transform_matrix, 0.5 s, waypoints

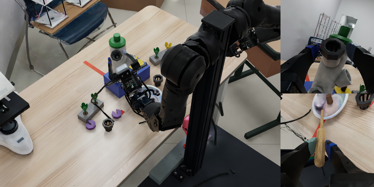R 140 -108 110, 35 68 -65, 50 -72 -48, 17. L 357 53 227, 86 -29 42, -45 -83 34, 52. Camera -372 735 1126, 45 -50 -74, -74 -67 0
right matrix: 0.791 0.503 0.348 0.140 0.157 -0.718 0.678 -0.108 0.591 -0.482 -0.647 0.110; gripper: 0.017
left matrix: -0.247 -0.447 0.859 0.357 0.481 -0.827 -0.292 0.053 0.841 0.341 0.420 0.227; gripper: 0.052

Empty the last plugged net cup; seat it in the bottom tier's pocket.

right matrix: 0.791 0.502 0.348 0.140 0.157 -0.718 0.678 -0.108 0.591 -0.482 -0.647 0.110; gripper: 0.000
left matrix: -0.254 -0.450 0.856 0.334 0.486 -0.825 -0.289 0.060 0.836 0.342 0.428 0.226
